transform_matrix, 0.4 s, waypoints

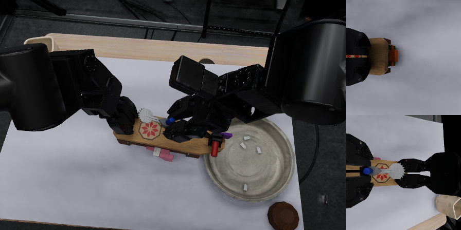R 394 43 177, 6 60 -80, 99 -11 -1, 18. L 411 146 122, -4 -31 -95, 99 -13 0, 4. Camera 155 21 759, 41 3 -91, 7 -100 0
right matrix: 0.093 0.994 0.061 0.394 0.793 -0.111 0.599 0.043 0.602 -0.008 -0.798 0.177; gripper: 0.018
left matrix: 0.125 0.991 -0.039 0.411 0.942 -0.131 -0.310 0.146 -0.312 0.002 -0.950 0.122; gripper: 0.004

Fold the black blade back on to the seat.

right matrix: 0.095 0.994 0.046 0.395 0.880 -0.105 0.463 0.054 0.465 -0.004 -0.885 0.145; gripper: 0.013
left matrix: 0.117 0.993 -0.032 0.409 0.943 -0.121 -0.311 0.148 -0.313 0.006 -0.950 0.118; gripper: 0.005
